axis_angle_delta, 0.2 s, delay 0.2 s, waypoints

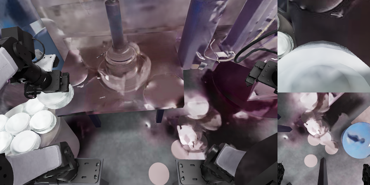R 195 -381 187, 28 -22 -93, -61 -79 0, 94. L 245 299 126, 35 5 -94, 12 -99 -1, 87. Camera -82 -9 561, 58 2 -81, 2 -100 -2

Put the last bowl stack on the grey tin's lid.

right position: 0.1 0.1 0.0; rotation: 0.03 0.52 -0.85 0.5; gripper: 9.4
left position: -3.2 13.0 -3.0; rotation: -0.03 0.04 1.00 20.5; gripper: 7.6
